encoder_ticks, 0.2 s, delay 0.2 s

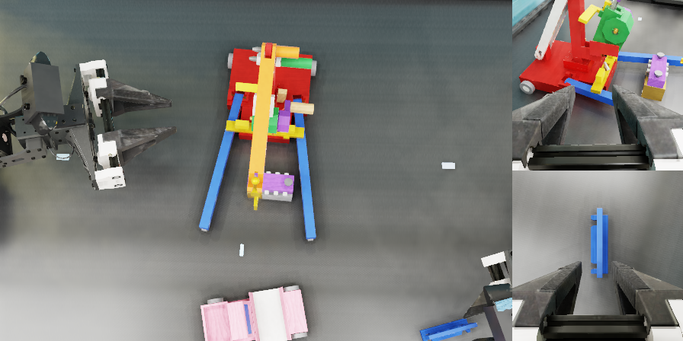R joints 51 -25 70 -37 24 61, -131 -264 49, -14 48 -87, 96 29 0, 26. L joints 23 15 71 9 -78 -1, 110 120 101, 24 -96 -17, -97 -24 2, 31. Camera -149 -10 780, 27 2 -96, 3 -100 -1
2632,1762,2846,1623,2322,2745,26,2312,2220,2861,2155,1165,2042,31

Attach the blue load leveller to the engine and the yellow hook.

2611,1809,2848,1546,2279,2818,27,2312,2220,2861,2155,1165,2042,32
